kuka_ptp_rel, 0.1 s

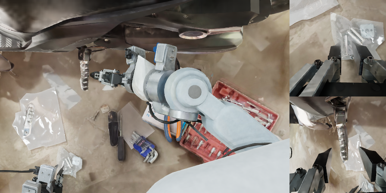R joints -58 76 -5 114 94 -29 54, 432 93 316, 50 58 -64, -8 -71 -70, 43. L joints 97 -56 -26 -90 -12 12 20, 270 297 31, 53 -29 -80, -48 -88 0, 18. Camera 101 63 1217, 26 -7 -96, -27 -96 0

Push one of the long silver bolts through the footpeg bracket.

R: GRIP(42.0)
L: PTP_REL {A1 -0.27, A2 -0.07, A3 0.14, A4 0.40, A5 0.05, A6 -0.13, A7 0.01}
L: GRIP(16.6)
